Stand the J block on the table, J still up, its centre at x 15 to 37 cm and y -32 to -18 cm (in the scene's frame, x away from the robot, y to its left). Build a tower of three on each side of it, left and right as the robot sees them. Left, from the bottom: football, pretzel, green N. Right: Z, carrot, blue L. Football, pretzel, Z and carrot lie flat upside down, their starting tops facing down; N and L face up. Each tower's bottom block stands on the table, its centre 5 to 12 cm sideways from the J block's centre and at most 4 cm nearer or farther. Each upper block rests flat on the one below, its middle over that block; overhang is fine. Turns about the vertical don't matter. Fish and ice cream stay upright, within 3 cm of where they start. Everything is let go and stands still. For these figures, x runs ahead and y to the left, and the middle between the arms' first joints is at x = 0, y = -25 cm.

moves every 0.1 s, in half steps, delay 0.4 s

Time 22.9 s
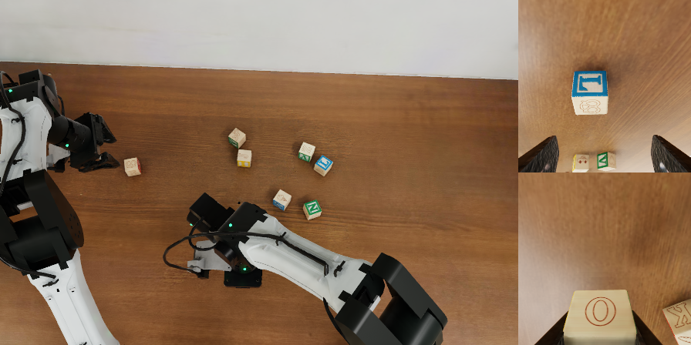C564 R496714303497600501503499600030 L426710364543589515474497597061

R511528485495502492490 L504530480488500501500
R511528485495502492490 L504530482488500501500
R509522487496502494490 L505526484490500501500
R505512492 L503520490492500501500
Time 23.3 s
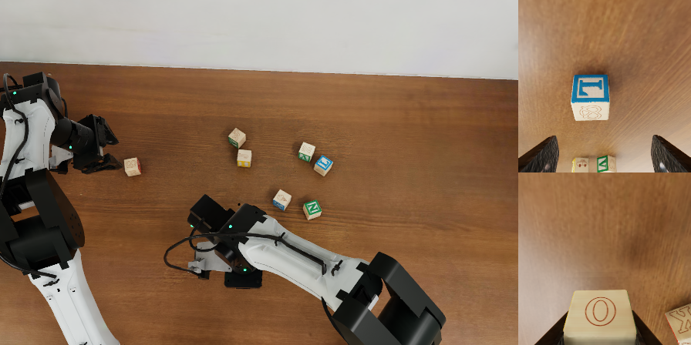C564 R496715303498600501503499600030 L426711364543589514474497596061

R502504498 L501512494
R500500498 L500506498
hold
hold
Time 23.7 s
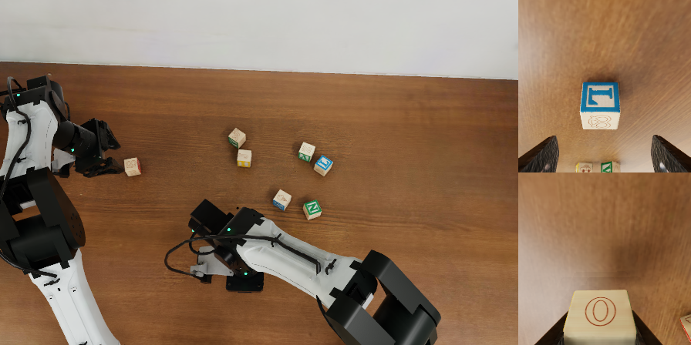C564 R498719301501600498504502600030 L427714362543590511474501597061

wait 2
R504514506 L510514503502506498500
R509528507500502500490 L518526504502512498500
R515532507 L522532504500514498500
R514528505 L520532502502512498500
R510518505 L514526505504508500500
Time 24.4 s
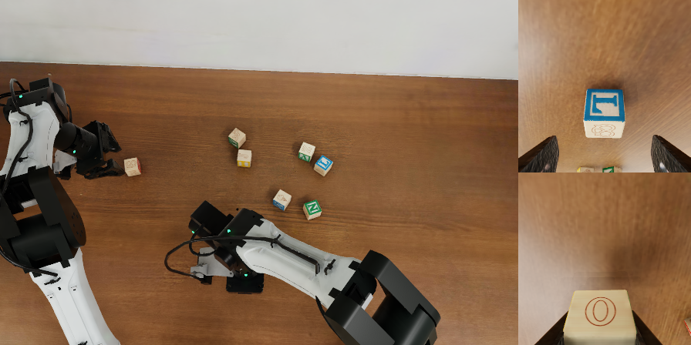C564 R498719301501600498504501600030 L427715362543590510474502596061

R507514507 L510518503504506500500
R507512507 L510516501
R509512507 L510516501
R506512503 L508518499
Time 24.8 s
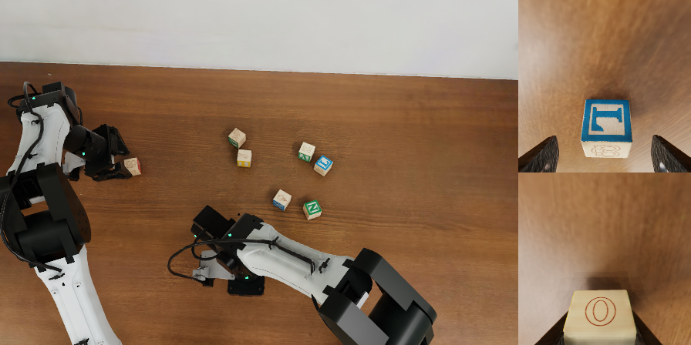C564 R498724301501600499504501600030 L430721363543590507478503597061

R504512502 L508518499
R502514500 L508516499
R504514500 L506512499
R504514502 L504506500
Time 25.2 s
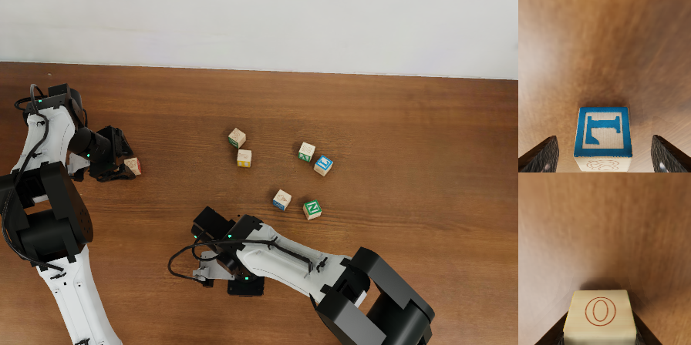C564 R498724301500600499504501600030 L432723363543590507479502598061

R504514502 L502504500500500498491
R506514501 L502502500502500500491
R506514501 L502502500502500500495
R506514501
